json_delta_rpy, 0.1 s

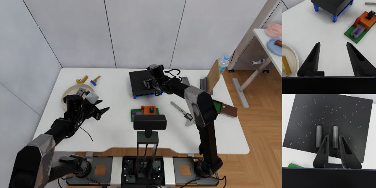R 447 -49 120, 67 25 -70, 35 -94 0, 24. L 264 207 152, 65 -57 -50, -66 -75 -1, 58. Camera -133 22 853, 56 -1 -83, 0 -100 1

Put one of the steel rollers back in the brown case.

{"right": {"position": {"x": -0.1, "y": 0.2, "z": -2.2}, "grip": 0.23}, "left": {"grip": 0.61}}
